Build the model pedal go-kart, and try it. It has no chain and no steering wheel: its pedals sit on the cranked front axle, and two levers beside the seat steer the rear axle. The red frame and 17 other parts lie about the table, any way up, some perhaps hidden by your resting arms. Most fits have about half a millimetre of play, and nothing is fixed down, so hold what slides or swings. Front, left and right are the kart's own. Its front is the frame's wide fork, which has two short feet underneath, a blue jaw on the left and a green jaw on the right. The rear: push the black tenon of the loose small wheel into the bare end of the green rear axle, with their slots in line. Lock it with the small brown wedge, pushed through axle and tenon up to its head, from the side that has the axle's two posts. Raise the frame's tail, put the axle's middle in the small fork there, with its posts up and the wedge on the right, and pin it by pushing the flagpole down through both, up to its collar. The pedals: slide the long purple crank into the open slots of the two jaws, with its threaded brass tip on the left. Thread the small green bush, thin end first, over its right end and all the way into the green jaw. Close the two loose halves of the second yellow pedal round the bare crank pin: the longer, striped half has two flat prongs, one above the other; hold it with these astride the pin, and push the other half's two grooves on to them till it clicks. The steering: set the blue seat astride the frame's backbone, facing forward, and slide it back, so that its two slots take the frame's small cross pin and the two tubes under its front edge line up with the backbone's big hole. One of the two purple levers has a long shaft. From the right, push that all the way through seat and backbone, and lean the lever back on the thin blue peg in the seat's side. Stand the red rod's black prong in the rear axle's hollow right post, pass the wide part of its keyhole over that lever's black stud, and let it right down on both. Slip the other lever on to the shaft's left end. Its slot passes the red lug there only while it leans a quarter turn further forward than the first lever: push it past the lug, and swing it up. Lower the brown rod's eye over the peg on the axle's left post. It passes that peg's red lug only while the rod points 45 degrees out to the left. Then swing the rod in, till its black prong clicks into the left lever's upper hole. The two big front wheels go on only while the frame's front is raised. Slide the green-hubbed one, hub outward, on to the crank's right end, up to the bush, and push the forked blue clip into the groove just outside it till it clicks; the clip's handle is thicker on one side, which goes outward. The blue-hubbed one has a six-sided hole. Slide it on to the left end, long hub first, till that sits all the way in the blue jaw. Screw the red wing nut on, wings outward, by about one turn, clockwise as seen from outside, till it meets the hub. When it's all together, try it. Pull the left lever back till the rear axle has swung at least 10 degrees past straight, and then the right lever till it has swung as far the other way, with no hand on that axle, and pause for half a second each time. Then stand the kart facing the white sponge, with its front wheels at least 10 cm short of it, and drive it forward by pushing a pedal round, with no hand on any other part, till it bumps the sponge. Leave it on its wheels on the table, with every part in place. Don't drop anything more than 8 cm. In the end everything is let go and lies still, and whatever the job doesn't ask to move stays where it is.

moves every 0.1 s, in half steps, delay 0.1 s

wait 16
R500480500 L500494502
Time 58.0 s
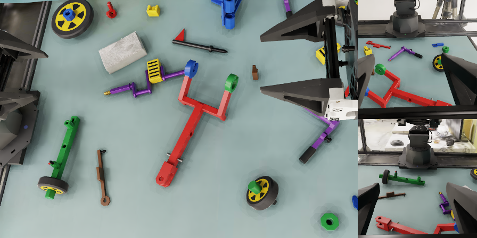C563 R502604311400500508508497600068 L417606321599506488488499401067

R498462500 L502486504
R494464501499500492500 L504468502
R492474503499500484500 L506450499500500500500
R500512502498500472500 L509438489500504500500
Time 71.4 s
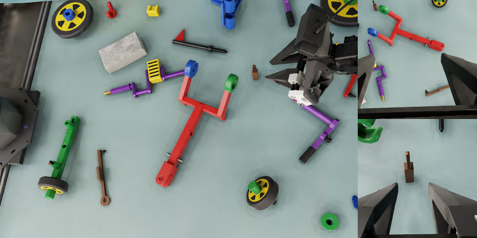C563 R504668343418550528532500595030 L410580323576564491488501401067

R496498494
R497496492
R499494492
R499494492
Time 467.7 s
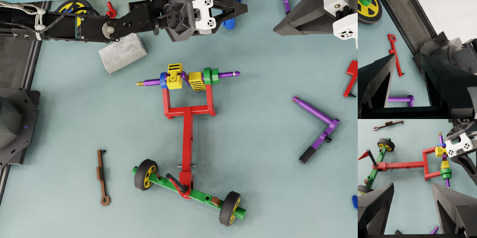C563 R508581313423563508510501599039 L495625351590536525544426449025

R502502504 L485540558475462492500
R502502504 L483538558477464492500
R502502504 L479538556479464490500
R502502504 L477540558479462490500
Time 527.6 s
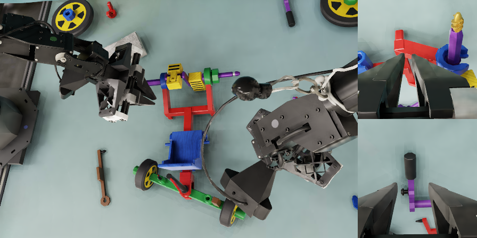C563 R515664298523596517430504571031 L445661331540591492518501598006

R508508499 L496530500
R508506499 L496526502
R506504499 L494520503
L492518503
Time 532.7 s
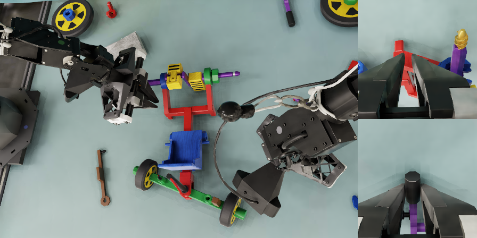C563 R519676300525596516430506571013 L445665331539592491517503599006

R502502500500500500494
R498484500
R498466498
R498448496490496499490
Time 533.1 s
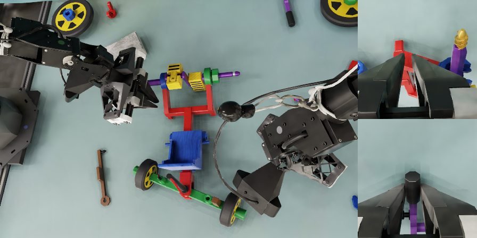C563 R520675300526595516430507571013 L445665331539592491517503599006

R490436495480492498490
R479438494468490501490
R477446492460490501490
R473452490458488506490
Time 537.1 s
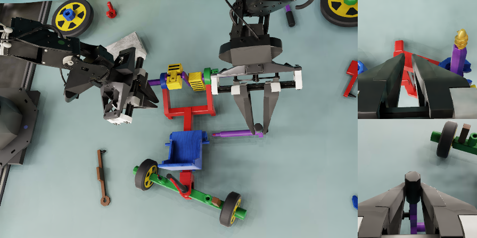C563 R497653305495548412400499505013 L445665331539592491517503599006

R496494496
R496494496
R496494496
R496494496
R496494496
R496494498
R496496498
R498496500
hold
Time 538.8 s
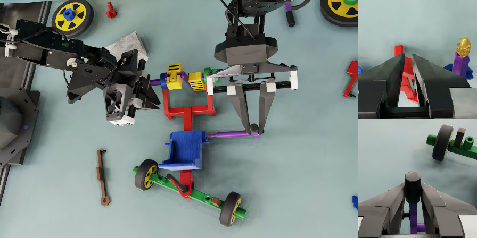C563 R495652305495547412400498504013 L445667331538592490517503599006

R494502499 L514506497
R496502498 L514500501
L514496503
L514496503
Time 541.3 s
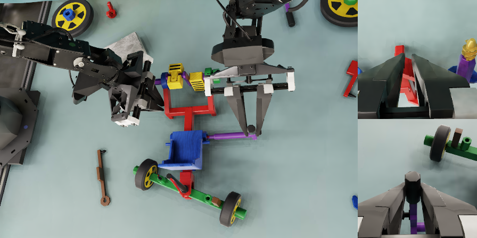C563 R494653304495546411400498505013 L447669330539592489518505598006

hold
R502500500498502500490
R502502498
hold
R504502500
R504504500
R504504500
R504504500
R504504500
R504504500
R504502500
R504502500
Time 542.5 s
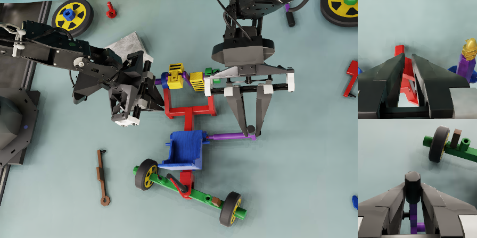C563 R494653304495546411400498505013 L447669330539592489518505598006

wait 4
R502500502502502498490
hold
hold
hold
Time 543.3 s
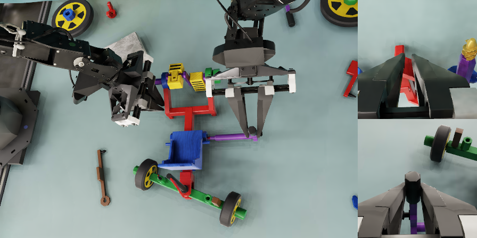C563 R495653304494546411400499506013 L447669330539592489518505598006

hold
hold
R498496502
hold
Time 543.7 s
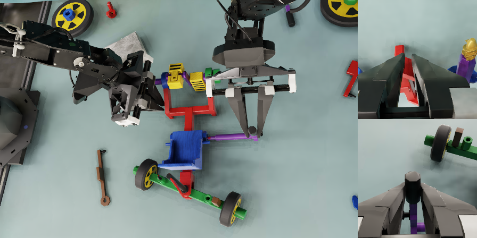C563 R495653304495546411400499506013 L447669330539592489518505598006

hold
hold
R498500502500502502490
hold
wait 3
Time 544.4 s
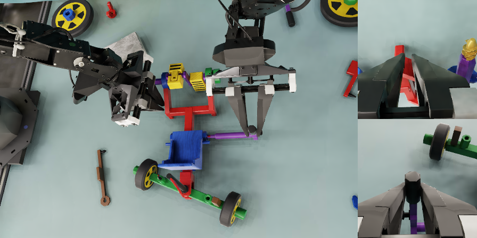C563 R494653304493546411400499507013 L447669330539592489518505598006

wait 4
R498500500
R496500500
R496500500
R494500501
R494500501
R492500501
R490500501
R490500501
R490502501
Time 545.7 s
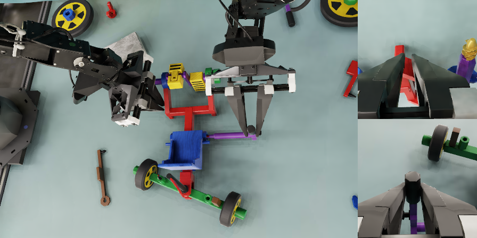C563 R494653304493546411400498507013 L447669330539592489518505598006

R486502501
R480502500
R478504500
R476502498
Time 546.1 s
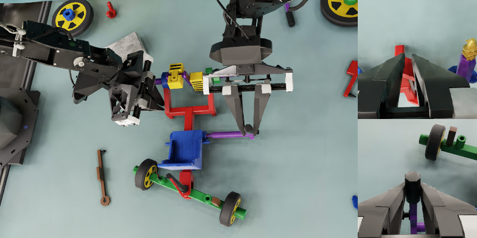C563 R493653305493546411400499507013 L447669331539592489518505598006

R474502498
R474502498
R482504498
R486504497
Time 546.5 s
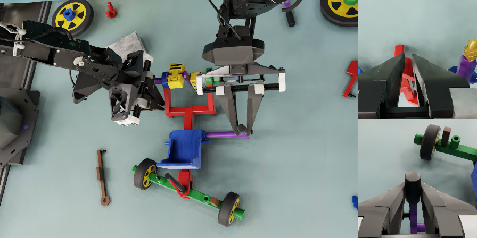C563 R490653305492546411400498508013 L447669331539592489517505598006

R490504497
R492502497
R492502497
R492502497
R492502497
R492502497
R492502497
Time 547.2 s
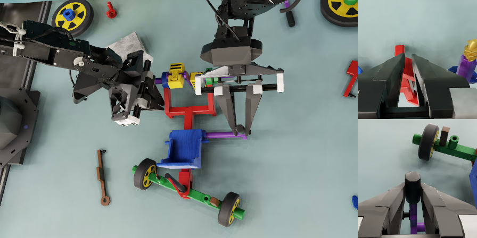C563 R489653305492546411400498507013 L447669331539592489517505598006

R494502499
hold
hold
hold
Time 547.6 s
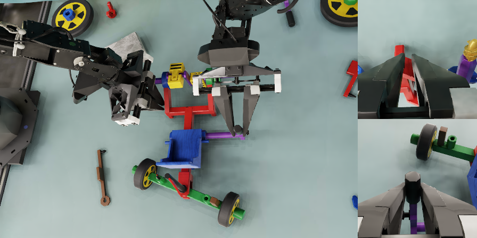C563 R488653305493546411400498507013 L447669331539592489517505598006

hold
R498502498
R496500496
R496500496
R496500496500502500490
R494500499
R494502497
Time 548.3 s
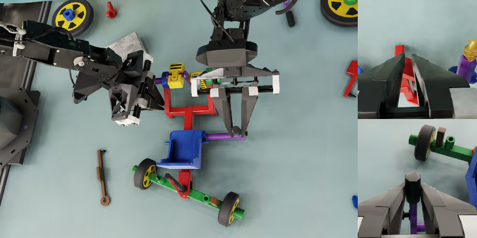C563 R488653305492546411400498508013 L447669331539592489517505598006

R494500499
R494500499
R494500499
R490500499
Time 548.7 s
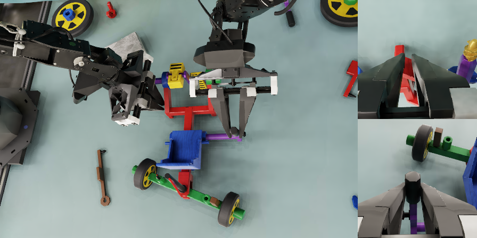C563 R487653304492546411400498508013 L447669331539592489517505598006

R490500501
R490500501
R490500501
R490500501
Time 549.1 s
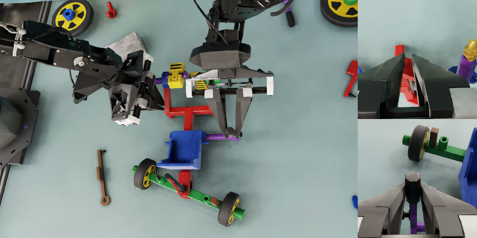C563 R485653305492546412400498508013 L447669331539592489517505598006

R490500501
R490500501
R490500501
R492500501
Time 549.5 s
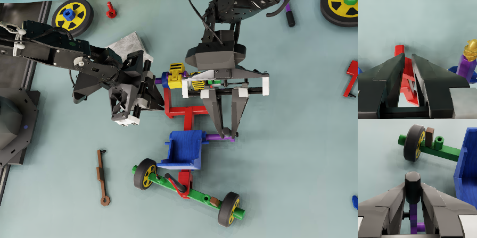C563 R483653305492546412400498508013 L447669331539592489517505598006

R492498501
R494498501500502500490
R492498501
R492500501
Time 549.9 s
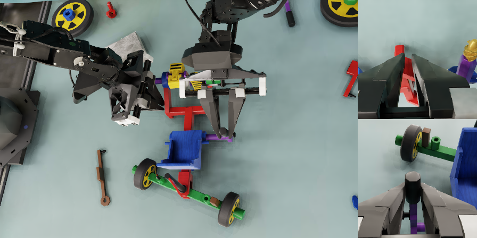C563 R482653305492546411400498508013 L447669331539592489517505598006

R492500501
R492500503
R494500501
hold
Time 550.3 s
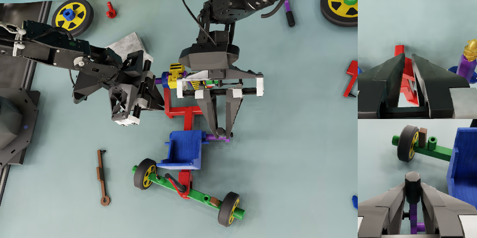C563 R481653305491546412400498509013 L447669331539592489517505598006

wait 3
R496500500
R492500501
R488500501
R486500501
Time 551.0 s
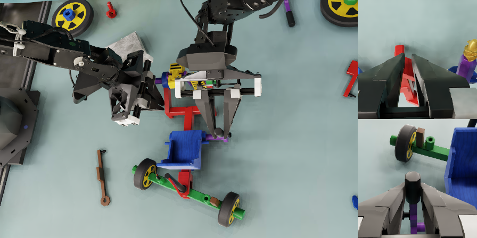C563 R480653305491546412400498509013 L447669331539592489517505598006

R486500501
R488500501
R488502501
R488500501
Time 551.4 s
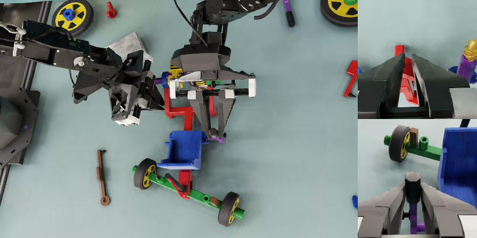C563 R477653305491546412400498509013 L447669331539592489517505598006

R492500501
hold
hold
hold
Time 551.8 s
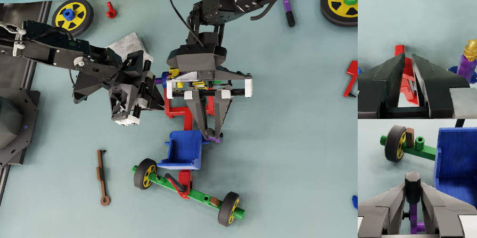C563 R476653305491546412400498509013 L447669331539592489517505598006

hold
R496500500502500500490
R490500503
R486500501
R484500503
R484500503
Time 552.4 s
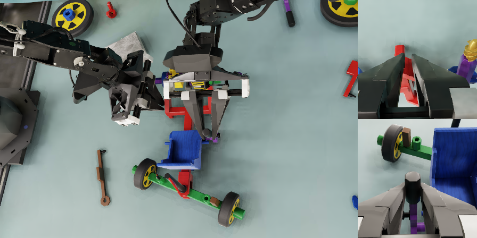C563 R474653305491546412400498509013 L447669331539592489517505598006

R486500503
R486498501
R486500503
R490500503
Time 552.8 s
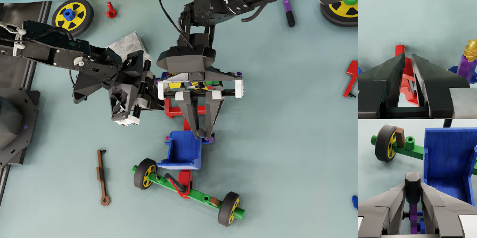C563 R472653305491547412400498509013 L447669331539592489517505598006

R494500503
hold
hold
hold
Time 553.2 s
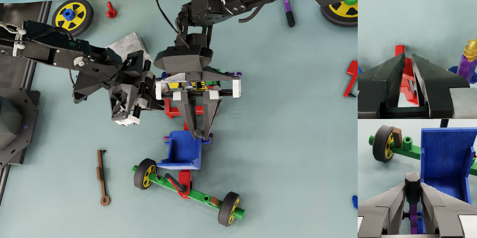C563 R471653305492546412400499509013 L447669331539592489517505598006

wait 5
R500502496510500501490
R499504490518500500490
R499504492518500500490
R501506492518500500490
R503506490524500500490
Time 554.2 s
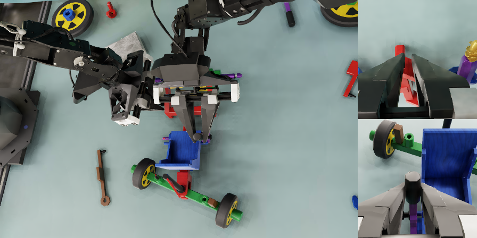C563 R471653304492553415400498508013 L447669331538592489517505598006

R501508490528502500490
R503510488528500500490
R504508496518500500490
R504504500510500501490
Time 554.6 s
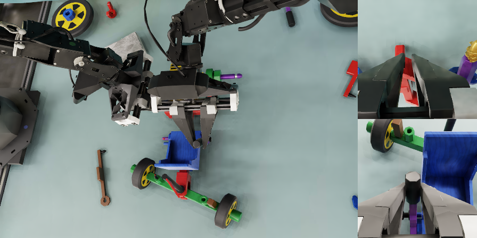C563 R470655301493564424400498508013 L447669331538592489517505598006

R504502504
R504502504
R504502506
R504502506
R504502504
R504502504
R504502504
R504502504
R504502506
R504502506
R504502506
R504502506
R504502506
R504502506
R504502506
R504502506
R504502506
R504500506502502502519
R504500506502502500519
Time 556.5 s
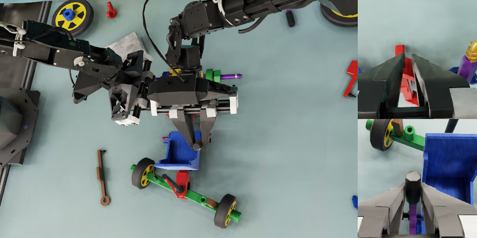C563 R470655301493566425400498507015 L447669331539592489517505598006

R505496508502502500514
R509492509
R509486511
R507484515
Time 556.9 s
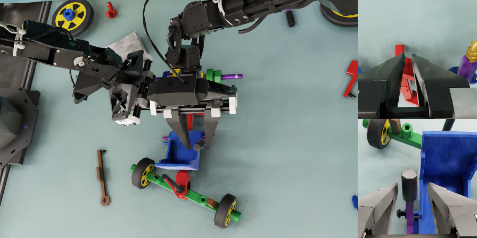C563 R470655301492567426400497508030 L447669331539591489517505598006

R506476526
R505468532
R505464534
R505464536
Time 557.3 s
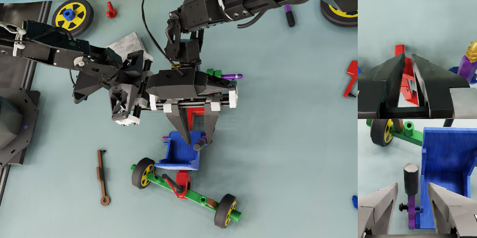C563 R470653304493567426400498507030 L447669331539591489517505598006

R506472526
R506480518
R505484510
R505486508
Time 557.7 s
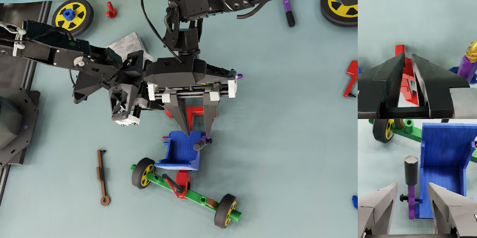C563 R470651307493567426400498508030 L447669331539592489517505598006

R505486510
R503492508
R503496506
hold
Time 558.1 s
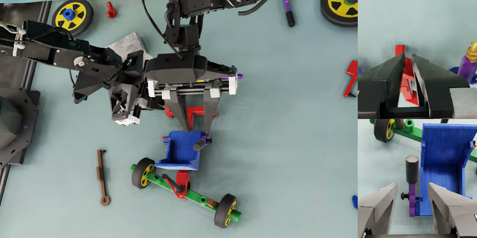C563 R471649308492567426400497508030 L447669331539592489517505598006

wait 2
R503488514
R504478526
R513480537505510490500
R522488540508516481500
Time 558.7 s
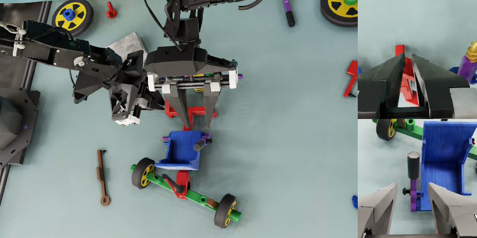C563 R471647310492567426400499509030 L447669331539592489517505598006

R531502537512522475500
R537508531512526473500
R543516528512528471506
R546520526511528469506
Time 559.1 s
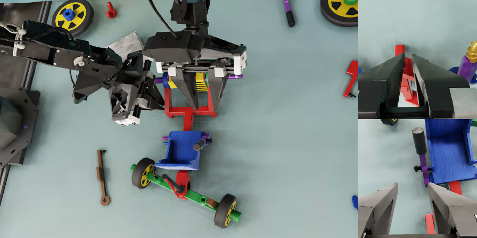C563 R476646317492573432404512524031 L447669331539592489517505598006

R548520526511528469507
R548520526514528471505
R548520526514528471506
R550522526514530471500
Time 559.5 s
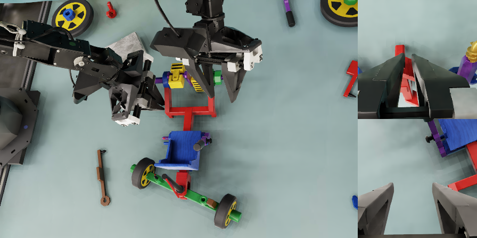C563 R483648322494579440414526543040 L447669331539592489517505598006

R550522526512530471506
R552520524512530473500
R554522523512530473500
R554522523514530473500
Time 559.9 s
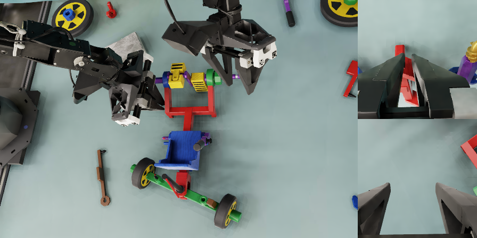C563 R491650327496585447430536562046 L447669331539592489517505598006

R554522521514530473500
R554520521512532473500
R556522519512532473500
R558522519514532475500
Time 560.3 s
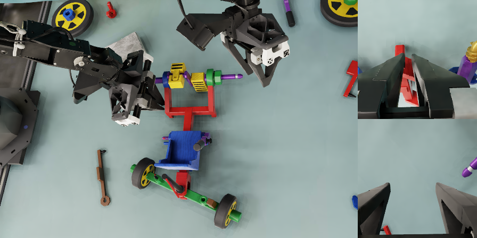C563 R500652332500589455451539578046 L447669331539592489517505598006

R558520519514530475500
R558520517514530477500
R560522517514532477500
R560522517514532477500
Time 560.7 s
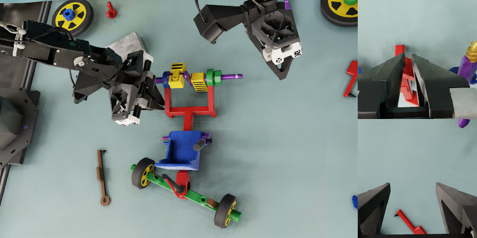C563 R509654335503593463474537589046 L447669331539592489517505598006

R560522515514532477500
R560520515514532477500
R561522513514532479500
R561520513514532479500
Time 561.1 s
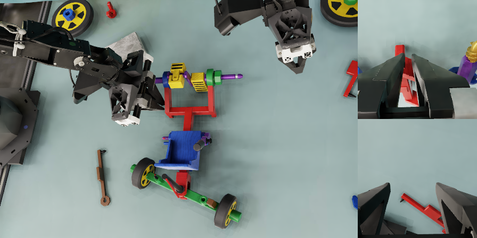C563 R518656339508595471500530596046 L447669331539592489517505598006

R561520511514532479500
R563522511514534479500
R563520511514534479500
R563520509516532481500
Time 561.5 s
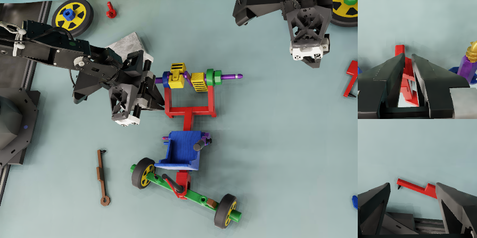C563 R527657342512597478525519595046 L447669331539592489517505598006

R561520507514530481500
R557520505515528483500
R540520503509518487500
R534524499505512490500
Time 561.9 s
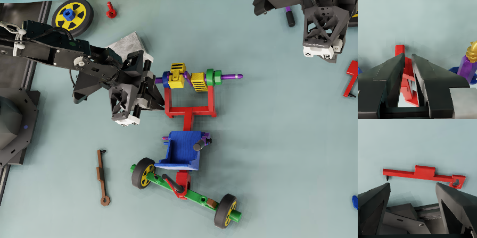C563 R536658344516597485545506589046 L447669331539592489517505598006

R532526497503510490500
R532526497503510490500
R524522496503506492500
R518524496501502494500
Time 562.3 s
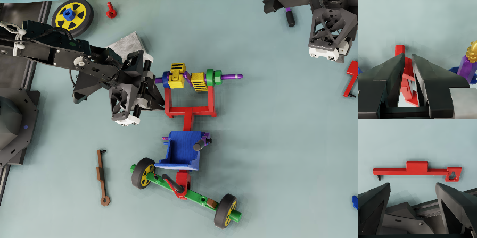C563 R540660344518597487552501585046 L447669331539592489517505598006

R516526495
R513528493
R515530493496498494500
R515530491496500494500
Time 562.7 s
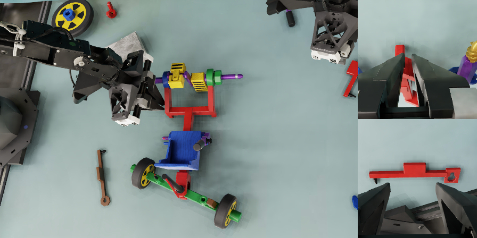C563 R540662344518598489553500585046 L447669331539592489517505598006

R513526493496498494500
R511520491496498494500
R511518493496498494500
R511518491495498492500
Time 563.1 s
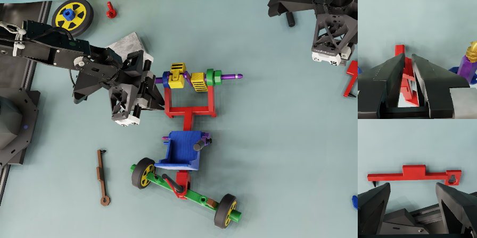C563 R541664344518598489553500584046 L447669331539592489517505598006

R511516493496498494500
R511516493496498494500
R511516493496496494500
R509516493496496494500
R511516491496496494500
R509516493496496494500
R509516493496496494500
R509514493496498494500
R509514493496496494500
R509514493496496494500
R509514493496496494500
R507512493496496494500
R507512493496498494500
R508512495496496494500
R506512496496496494500
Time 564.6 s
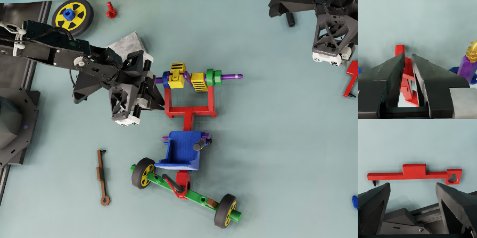C563 R541664344518598489554500584046 L447669331539592489517505598006

R508512495496496494500
R506512496496496494500
R506512496498496496500
R506512497
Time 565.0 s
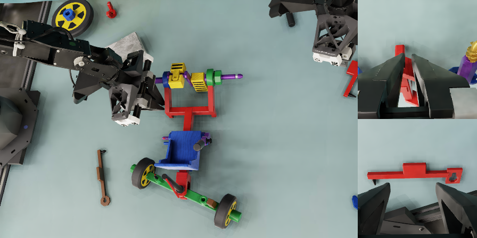C563 R541664344519598488554500584046 L447669331539592489517505598006

R506512497
R506512497498496496500
R506512497498496496500
R506512496496496494500
R506512496496496494500
R506512496496496494500
R506512497
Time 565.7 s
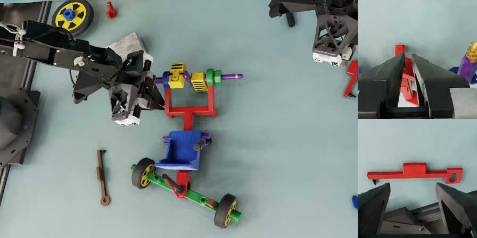C563 R541664344519598488554500584046 L447669331539592489517505598006

R506512497
R508524495498496496500
R510534495500496496500
R509530493
R513532493498496496500
